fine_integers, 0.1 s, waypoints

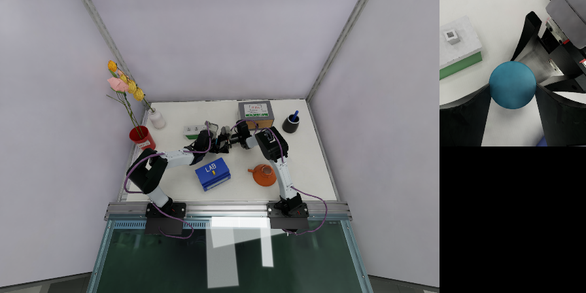R 367 55 20, -22 97 -11, -98 -22 1, 63. L 357 71 79, 78 -30 -56, -35 -94 1, 67. Camera -170 0 962, 50 3 -87, 0 -100 -3
36743,5486,1970,-14533,11761,13197,6313,35742,7104,7925,25856,-4671,13804,6684

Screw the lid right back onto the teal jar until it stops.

36252,5703,2015,-14628,11492,13284,5228,35044,8067,6583,24890,-7149,12758,5622
